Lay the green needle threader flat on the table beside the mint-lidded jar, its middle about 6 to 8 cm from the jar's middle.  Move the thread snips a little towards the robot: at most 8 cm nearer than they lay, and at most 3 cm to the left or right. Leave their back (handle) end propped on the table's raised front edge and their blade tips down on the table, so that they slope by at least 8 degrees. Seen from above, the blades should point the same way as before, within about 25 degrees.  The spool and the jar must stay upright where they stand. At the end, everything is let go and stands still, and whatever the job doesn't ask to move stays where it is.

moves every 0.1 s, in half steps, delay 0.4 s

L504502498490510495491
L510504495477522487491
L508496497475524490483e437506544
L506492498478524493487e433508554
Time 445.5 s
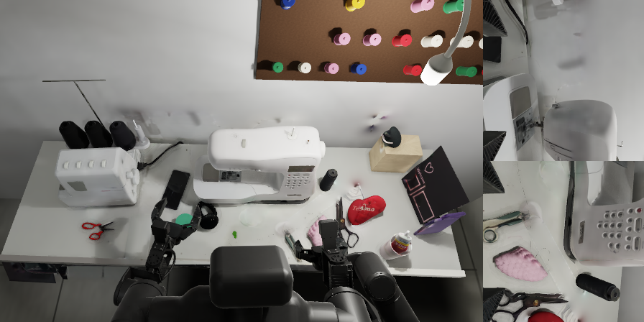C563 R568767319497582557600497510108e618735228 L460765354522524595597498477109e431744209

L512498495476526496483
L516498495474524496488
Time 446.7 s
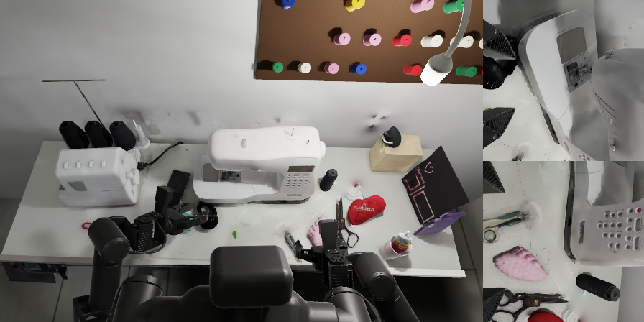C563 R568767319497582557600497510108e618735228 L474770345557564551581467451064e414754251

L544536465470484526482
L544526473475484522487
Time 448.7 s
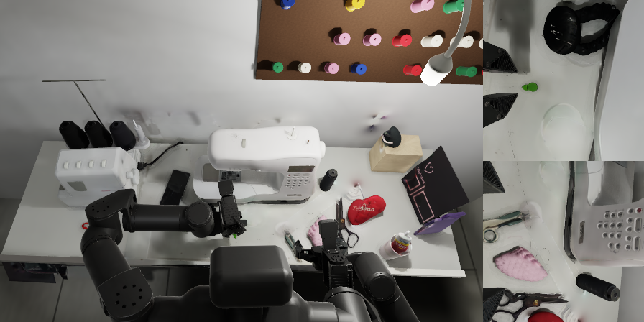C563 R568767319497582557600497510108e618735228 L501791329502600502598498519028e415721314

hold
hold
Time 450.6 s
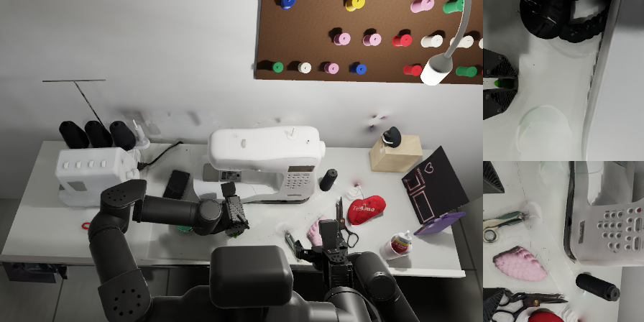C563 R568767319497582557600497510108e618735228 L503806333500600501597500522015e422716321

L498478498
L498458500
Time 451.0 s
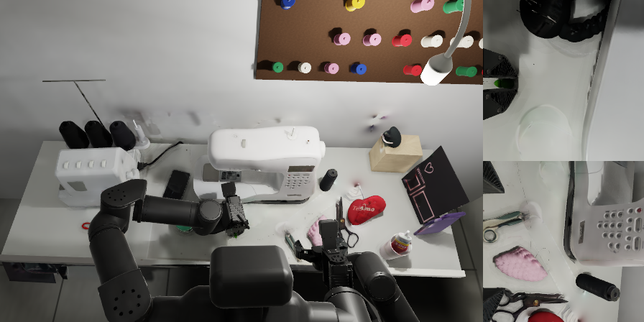C563 R568767319497582557600497510108e618735228 L503806333500600500597500522015e422715321

L502484506e500482506
L500496504
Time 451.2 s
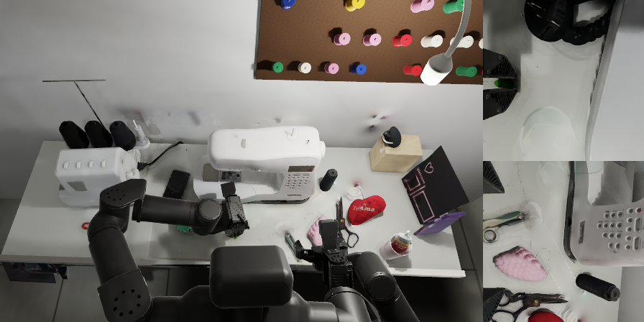C563 R568767319497582557600497510108e618735228 L502804332500600499598501522015e421714321

hold
hold
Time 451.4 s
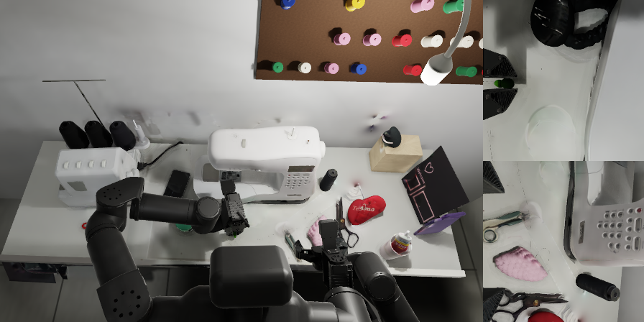C563 R568767319497582557600497510108e618735228 L502799332500600499597500522015e421712321

hold
hold
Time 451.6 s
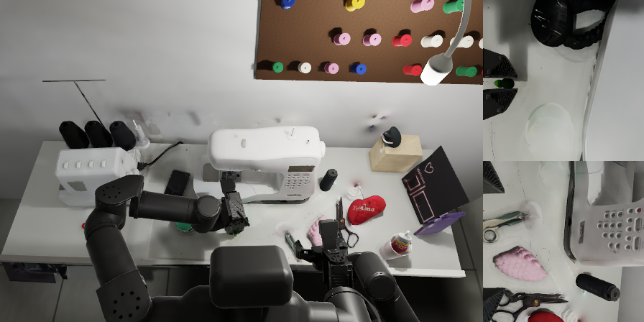C563 R568767319497582557600497510108e618735228 L502798333500600500597500523015e421711322

L471498492502504500490
L445498484502508500490
L429500481500510500490
L429498481500512500490
L429498483500510500490
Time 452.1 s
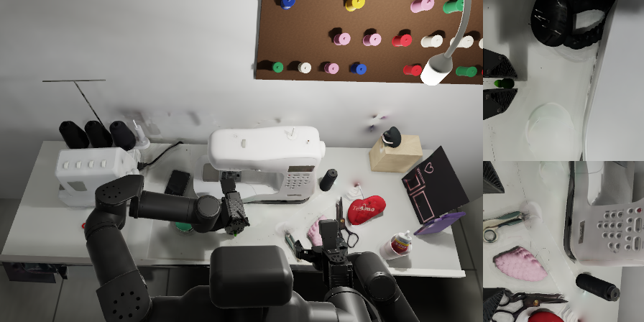C563 R568767319497582557600497510108e618735228 L502798333500600500598500522015e419710321

L427498485500510500490
L425500489500510500490
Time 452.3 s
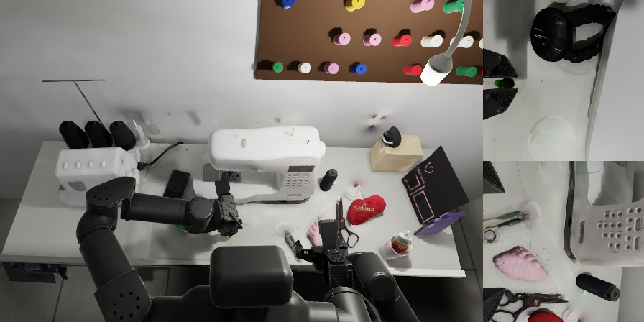C563 R568767319497582557600497510108e618735228 L495798331500600500598500519015e414709319

L425500491500510500490
L454500495
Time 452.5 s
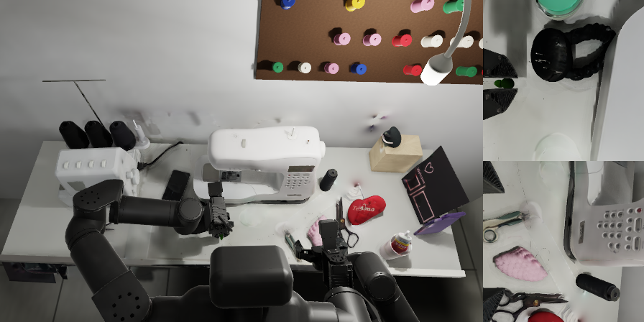C563 R568767319497582557600497510108e618735228 L488797329500600500599500514015e408707315

L452502499
L444504498500504500490
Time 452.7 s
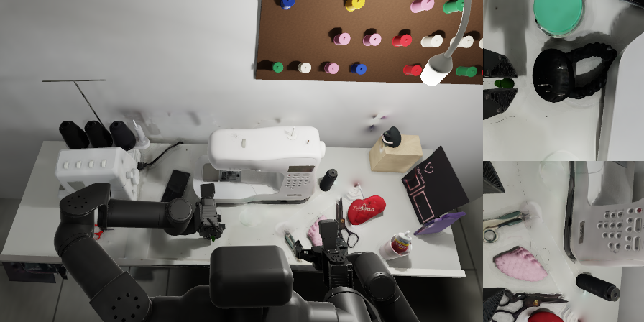C563 R568767319497582557600497510108e618735228 L483797328500600500599500511015e403705312

L438506498
L456504501
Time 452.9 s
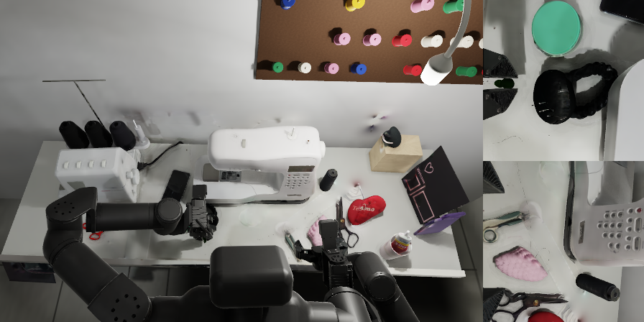C563 R568767319497582557600497510108e618735228 L474797327500600500600500507015e397703307

L472514502
L482522501
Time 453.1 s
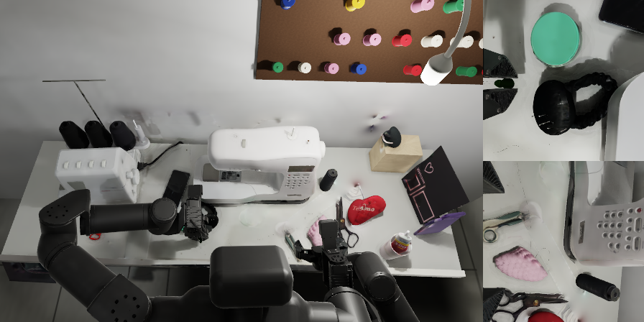C563 R568767319497582557600497510108e618735228 L470797326500600500600500506015e394702304

L486526497
L488522495
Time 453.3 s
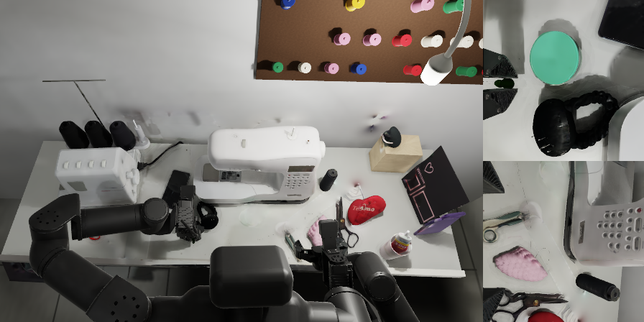C563 R568767319497582557600497510108e618735228 L464798326500600499600500505015e391700300

L490518495
L492514497
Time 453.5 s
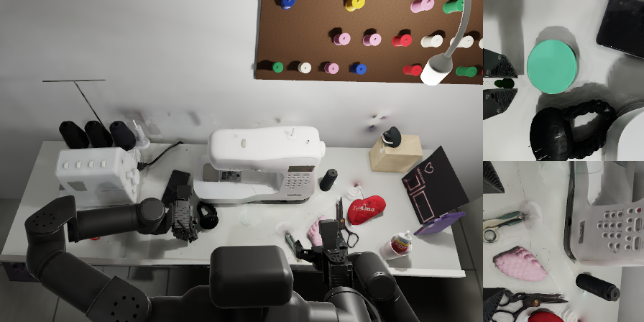C563 R568767319497582557600497510108e618735228 L462799327500600500600500505015e390700299

L496516496
L498516496
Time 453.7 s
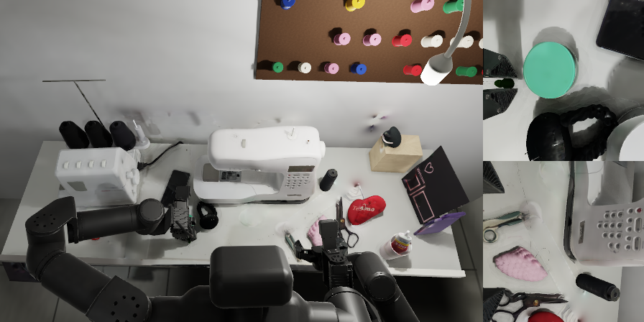C563 R568767319497582557600497510108e618735228 L461801327500600500600500505015e390701298

L500516496
L500512498
